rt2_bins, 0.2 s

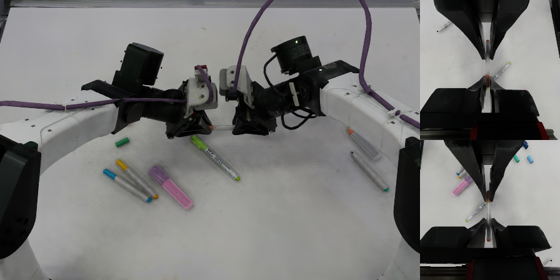R 350 -46 99, -2 79 -61, 100 2 -1, 11. L 349 14 95, 2 -87 -50, -100 -3 1, 11. Camera 4 1 802, 41 1 -91, 1 -100 -1

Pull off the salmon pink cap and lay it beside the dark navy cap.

0 128 114 123 122 134 124 255 127 142 123 134 134 132 255
